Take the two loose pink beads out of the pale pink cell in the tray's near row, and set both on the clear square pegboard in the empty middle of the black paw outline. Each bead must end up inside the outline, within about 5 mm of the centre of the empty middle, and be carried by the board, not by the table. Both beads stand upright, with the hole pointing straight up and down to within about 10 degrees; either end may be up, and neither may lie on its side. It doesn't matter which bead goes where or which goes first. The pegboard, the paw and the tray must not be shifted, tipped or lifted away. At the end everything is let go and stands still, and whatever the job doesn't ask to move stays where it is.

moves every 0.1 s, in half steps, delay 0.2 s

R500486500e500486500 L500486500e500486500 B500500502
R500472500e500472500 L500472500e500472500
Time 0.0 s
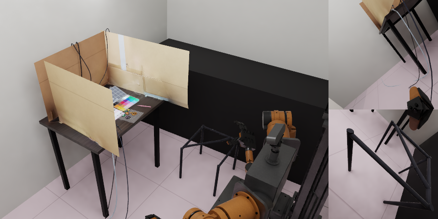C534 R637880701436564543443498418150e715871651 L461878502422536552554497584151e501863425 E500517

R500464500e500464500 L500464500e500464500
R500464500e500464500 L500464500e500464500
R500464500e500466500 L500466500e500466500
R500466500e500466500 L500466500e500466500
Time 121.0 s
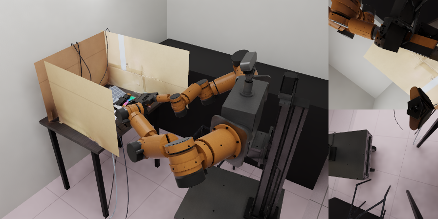C534 R462799662506595470538470412150e567756692 L443768662538467586505594534151e486748532 E500517

R497502504502500504500
R495502503
R496502502500500504500
R496500502
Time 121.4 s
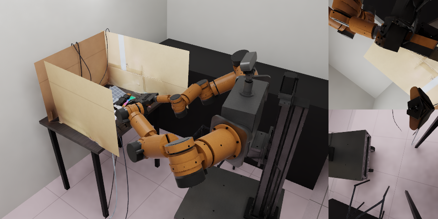C534 R461799662503595470538471412150e568756692 L443768662538467586505594534151e486748532 E500517

R497504504501500502500
R497502504500500504500
R497502504
R497502504502500504500
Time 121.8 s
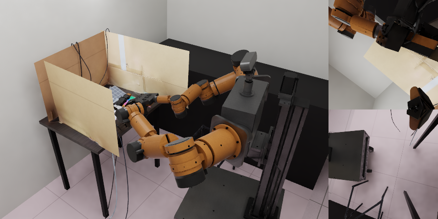C534 R461799663501595470539472412150e568757693 L443768662538467586505594534151e486748532 E500517

R496502502
R496504502499500503500
R496502502500500504500
R497502504
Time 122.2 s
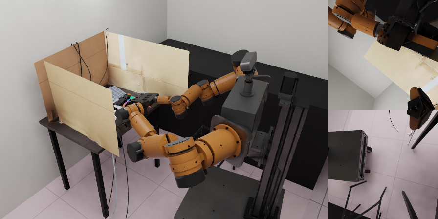C534 R460800664498595470539473412150e568758693 L443768662538467586505594534151e486748532 E500517

R497502504500500504500
R497502504
R499502503
R496500502501502502500
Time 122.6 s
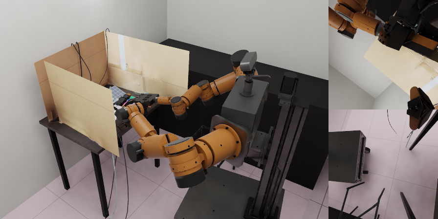C534 R459800664495595470539474412150e569759694 L443768662538467586505594534151e486748532 E500517

R496502502500502504500e505510493
R496502502
R496504502499500503500
R496502502
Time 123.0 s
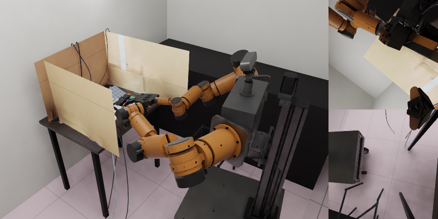C534 R459800665493595470539475411150e569760693 L443768662538467586505594534151e486748532 E500517

R497502504502500504500
R497502504
R497502504502500504500
R496502502
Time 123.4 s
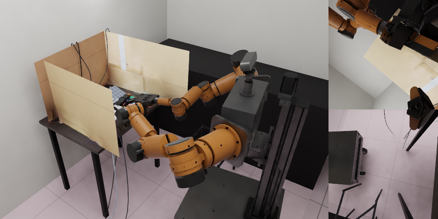C534 R458801665491595470539476411150e570760693 L443768662538467586505594534151e486748532 E500517

R496504502499500503500
R496502502500500504500
R497502504
R497502504500500504500
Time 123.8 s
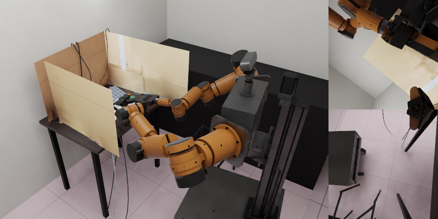C534 R457801666488595470539477411150e570761693 L443768662538467586505594534151e486748532 E500517

hold
R499502503501500502500
R496502502
R496502502501500502500
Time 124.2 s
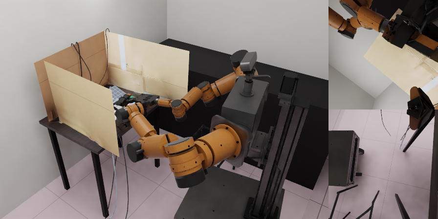C534 R457801667485594470540478411150e571761693 L443768662538467586505594534151e486748532 E500517

R496502502500500504500
R496502502
R497502504502500504500
R496502502
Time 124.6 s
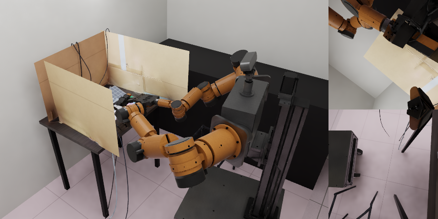C534 R456801667483594470540479411150e571762693 L443768662538467586505594534151e486748532 E500517

R498504501499500503500
R498502501500500504500
R497502504
R496502502499500503500
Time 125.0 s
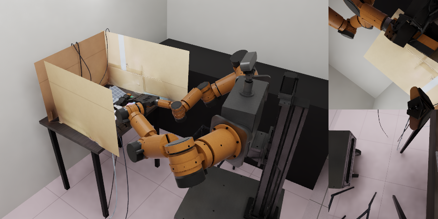C534 R455802668481594470540480411150e571762693 L443768662538467586505594534151e486748532 E500517

R496502502500500504500
R497502504
R496502502502500504500
R496502502
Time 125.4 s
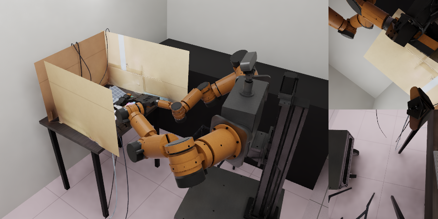C534 R454802668478593471540481410150e572762693 L443768662538467586505594534151e486748532 E500517

R498504501499500503500
R496502502500502504500
hold
R498502501501498502500
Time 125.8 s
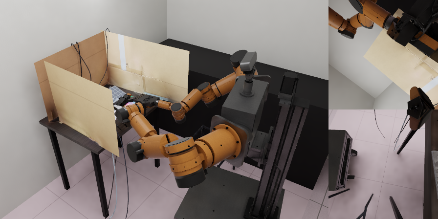C534 R454802669476592471540482410150e572763692 L443768662538467586505594534151e486748532 E500517

R496502502499500503500
R497504504500500504500
hold
R499504503501500502500
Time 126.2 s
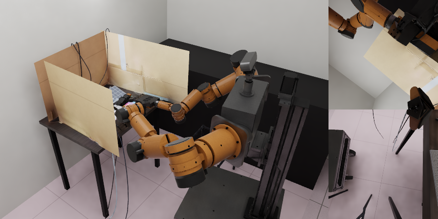C534 R453802670474592471539483410150e572763691 L443768662538467586505594534151e486748532 E500517

R496502502500500504500
R496502502
R496502502501500502500
R496502502500502504500
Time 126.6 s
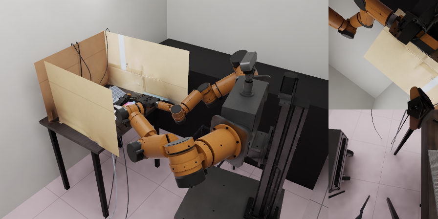C534 R452803670471591471540484410150e573764691 L443768662538467586505594534151e486748532 E500517

hold
R498504501501500502500
R496502502502500504500
R496502502
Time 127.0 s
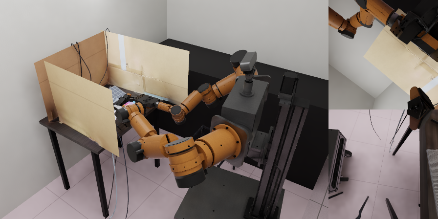C534 R452803671469591471539485409150e573764690 L443768662538467586505594534151e486748532 E500517

R496504502499500503500
R498502501500500504500
R500502500
R498504501501500502500
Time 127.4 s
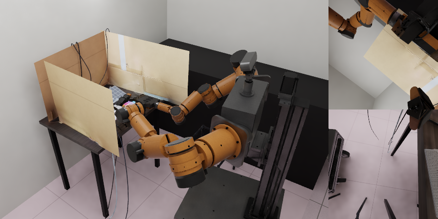C534 R451803672466590472539486409150e573764689 L443768662538467586505594534151e486748532 E500517

R496502502500500504500
R498502501e496496502
R498504501e496496502
R496502502502500504500
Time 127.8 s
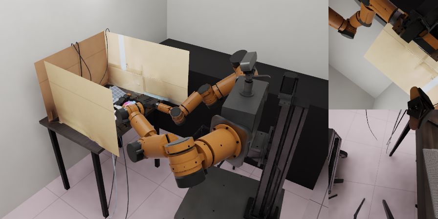C534 R450803672464589472539487409150e573764688 L443768662538467586505594534151e486748532 E500517

R496502502
R496504500502500504500
R496502500
R498504501499500503500e498500501
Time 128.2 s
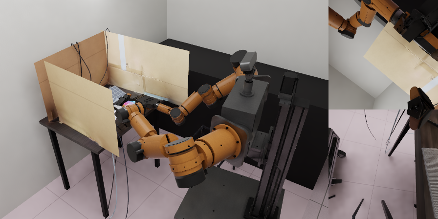C534 R449804673461588473539489409150e573764687 L443768662538467586505594534151e486748532 E500517

R498502501
R496502502502498504500
R496504502
R498504501502500504500
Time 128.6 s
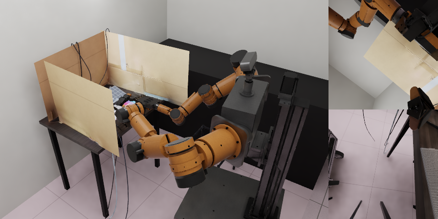C534 R449804673459587472539489408150e573764685 L443768662538467586505594534151e486748532 E500517

R498502501
R498504501501500502500
R498504501
hold
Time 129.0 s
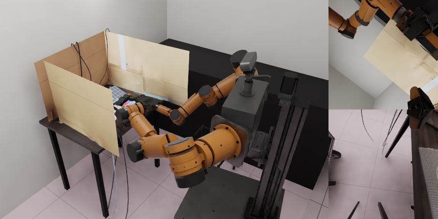C534 R448804674457586473539490408150e574765683 L443768662538467586505594534151e486748532 E500517

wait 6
B495502500
B490502500
B485502500
B482501500
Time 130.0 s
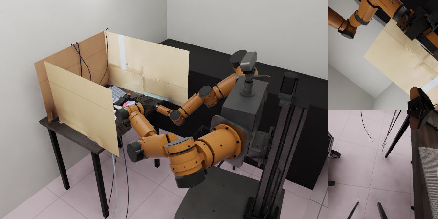C534 R448805674456586473539491408150e575765682 L443768662538467586505594534151e486748532 E500517

B480501500
B479500500
B479499500
B479498500
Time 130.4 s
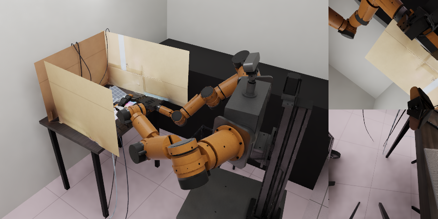C534 R451805671456586473539491408150e578765680 L447768660538467586505594534151e489748529 E500517

B479497500
B479497500
B479497500
B479497500
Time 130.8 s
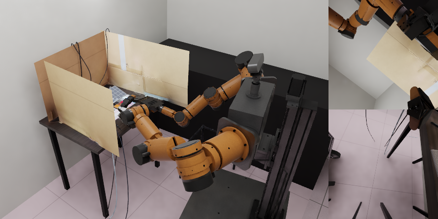C534 R456805669456586473539491408150e582765677 L451768657538467586505594534151e494748527 E500517

B479497500
B479497500
B479497500
B479497500
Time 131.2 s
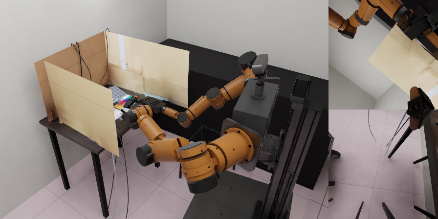C534 R460805667456586473539491408150e587765675 L456768655538467586505594534151e498748525 E500517

B479497500
B479497500
B479497500
B479497500
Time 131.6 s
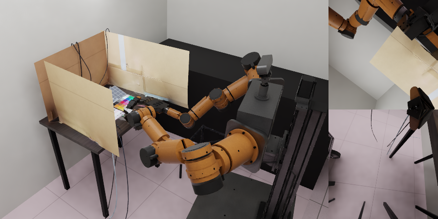C534 R465805665456586473539491408150e592765673 L461768653538467586505594534151e503748523 E500517

B479497500
B479497501
B479497500
B479498500
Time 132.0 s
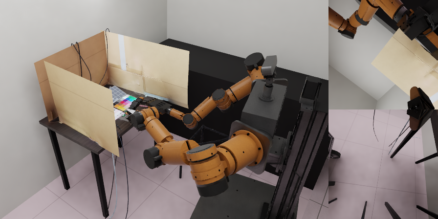C534 R470805663456586473539491408150e596765671 L465768651538467586505594534151e508748520 E500517

B479498500
B479498500
B479497500
B479497500
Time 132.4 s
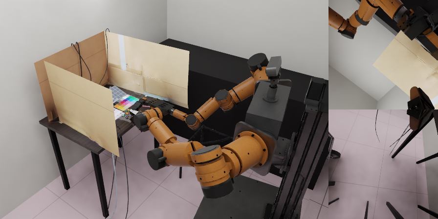C534 R474805661456586473539491408150e601765669 L470768649538467586505594534151e512748518 E500517

B479497500
B479497500
B479497500
B483497500
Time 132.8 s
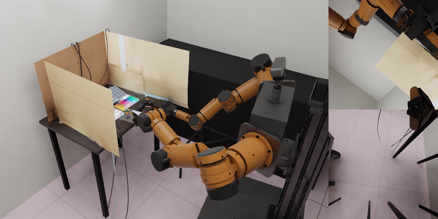C534 R479805659456586473539491408150e605765667 L474768647538467586505594534151e517748516 E500517

B488497500
B493498500
hold
hold
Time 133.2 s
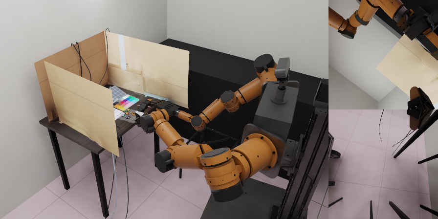C534 R483805657456586473539491408150e609765665 L478768645538467586505594534151e520748515 E500517

hold
hold
hold
hold
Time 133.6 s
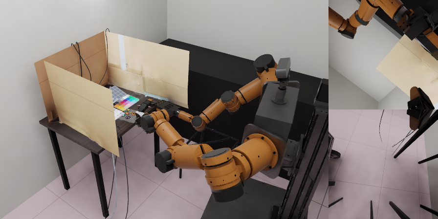C534 R483805657456586473539491408150e609765665 L478768645538467586505594534151e521748514 E500517

hold
hold
hold
hold
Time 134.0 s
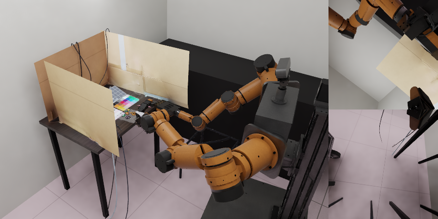C534 R483805657456586473539491408150e609765665 L478768645538467586505594534151e521748514 E500517

hold
hold
hold
hold
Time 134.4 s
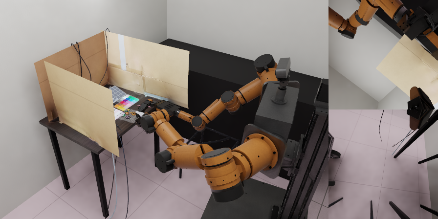C534 R483805657456586473539491408150e609765665 L478768645538467586505594534151e521748514 E500517

done
